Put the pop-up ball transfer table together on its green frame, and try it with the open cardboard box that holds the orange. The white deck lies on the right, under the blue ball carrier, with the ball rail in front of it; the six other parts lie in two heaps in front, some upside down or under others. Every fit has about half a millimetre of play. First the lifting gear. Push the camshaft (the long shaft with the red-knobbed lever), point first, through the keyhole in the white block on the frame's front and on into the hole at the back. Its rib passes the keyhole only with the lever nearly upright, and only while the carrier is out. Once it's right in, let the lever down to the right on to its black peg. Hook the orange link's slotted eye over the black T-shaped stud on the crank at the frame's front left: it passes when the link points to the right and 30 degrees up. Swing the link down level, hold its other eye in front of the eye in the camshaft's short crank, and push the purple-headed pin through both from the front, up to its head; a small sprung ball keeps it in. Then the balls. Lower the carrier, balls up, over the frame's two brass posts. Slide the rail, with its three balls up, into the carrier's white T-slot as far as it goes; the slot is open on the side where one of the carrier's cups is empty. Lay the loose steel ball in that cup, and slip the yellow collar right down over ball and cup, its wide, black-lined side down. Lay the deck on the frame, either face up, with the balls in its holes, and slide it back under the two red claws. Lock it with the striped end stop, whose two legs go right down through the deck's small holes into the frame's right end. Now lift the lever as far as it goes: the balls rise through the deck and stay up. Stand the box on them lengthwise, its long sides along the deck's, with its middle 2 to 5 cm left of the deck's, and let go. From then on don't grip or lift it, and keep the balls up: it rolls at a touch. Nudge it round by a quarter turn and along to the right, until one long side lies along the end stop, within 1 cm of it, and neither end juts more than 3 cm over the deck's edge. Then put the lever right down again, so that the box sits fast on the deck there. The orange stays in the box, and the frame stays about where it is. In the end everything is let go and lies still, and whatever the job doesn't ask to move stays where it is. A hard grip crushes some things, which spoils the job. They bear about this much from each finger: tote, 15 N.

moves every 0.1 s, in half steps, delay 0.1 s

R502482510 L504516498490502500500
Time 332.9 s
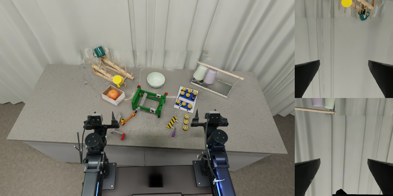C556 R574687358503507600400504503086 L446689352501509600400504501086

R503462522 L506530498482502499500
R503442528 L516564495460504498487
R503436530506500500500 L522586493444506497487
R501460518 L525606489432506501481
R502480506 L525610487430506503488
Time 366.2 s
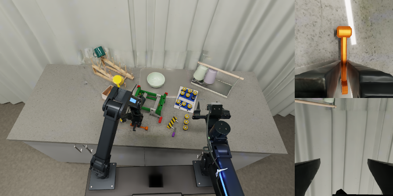C556 R575678363503508600400504503086 L487762365509598485477487403010

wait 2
L500500500500498502491
hold
L500502500500500504491
L500502500500500506491
L500504500500500508491
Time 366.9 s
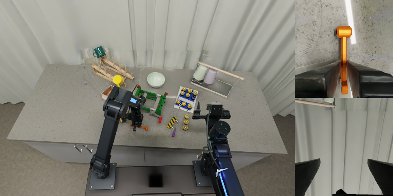C556 R575678363503508600400504503086 L487763366507599485478487403010

L498504498498500508491
L498502500500500506491
L498502498
hold
hold
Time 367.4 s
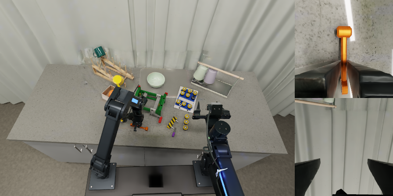C556 R575678363503508600400504503086 L487763365504599485478486403010

hold
hold
L500500502500500502514
L500500502500500502511
L500500500500500500508
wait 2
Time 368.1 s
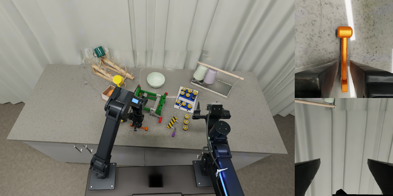C556 R575678363503508600400504503086 L487763365503599485479486403019

hold
L500500500502500502500
L500500500504500506500
L500500500507502512500
L498500502511502517500
L498498502515502521500
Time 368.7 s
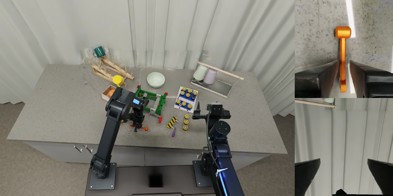C556 R575678363503508600400504503086 L487764365496599488478487403019

L496498506519500523500
L498498506519500525500
L496498506519500525500
L496498504519502523500
L494500504517502523500
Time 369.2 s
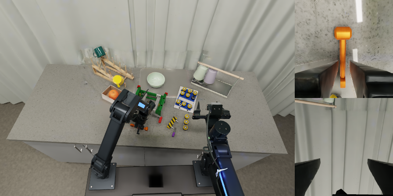C556 R575678363503508600400504503086 L487764365480598500478495403019

L494500504513500517500
L496500504509500512500
L496500502504500506500
hold
hold
